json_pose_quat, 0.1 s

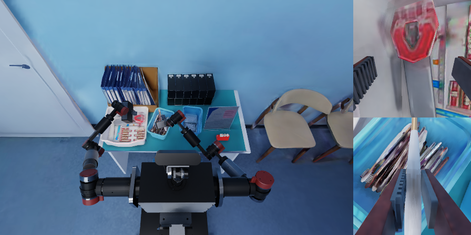R 510 81 168, 51 17 -85, 33 -94 0, 13. L 596 314 115, 29 -19 -94, -96 -2 -30, 70. Camera -188 18 1359, 53 -2 -85, -1 -100 2
{"right": {"position": [0.510, 0.081, 0.168], "rotation": [0.045, -0.947, -0.162, -0.275], "gripper": 0.013}, "left": {"position": [0.596, 0.314, 0.115], "rotation": [0.036, -0.693, 0.699, -0.176], "gripper": 0.070}}

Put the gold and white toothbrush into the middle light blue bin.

{"right": {"position": [0.511, 0.085, 0.169], "rotation": [0.045, -0.946, -0.162, -0.277], "gripper": 0.007}, "left": {"position": [0.597, 0.315, 0.117], "rotation": [0.040, -0.694, 0.697, -0.176]}}
